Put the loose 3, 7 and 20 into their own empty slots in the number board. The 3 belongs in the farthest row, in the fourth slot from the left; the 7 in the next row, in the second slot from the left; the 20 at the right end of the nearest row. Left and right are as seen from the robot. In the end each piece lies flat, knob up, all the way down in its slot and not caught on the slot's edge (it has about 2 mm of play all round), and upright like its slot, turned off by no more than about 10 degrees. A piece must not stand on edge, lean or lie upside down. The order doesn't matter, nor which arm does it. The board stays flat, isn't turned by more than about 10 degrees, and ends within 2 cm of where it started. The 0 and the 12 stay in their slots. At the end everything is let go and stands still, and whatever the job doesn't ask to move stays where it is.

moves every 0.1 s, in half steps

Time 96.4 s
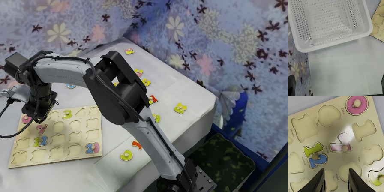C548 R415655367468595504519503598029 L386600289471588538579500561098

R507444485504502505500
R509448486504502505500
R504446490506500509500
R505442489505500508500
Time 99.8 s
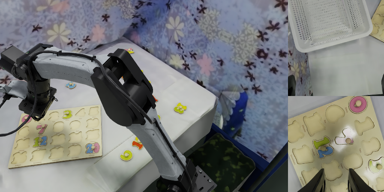C548 R417647364467594505519502598029 L386600289471588538579500561098

done
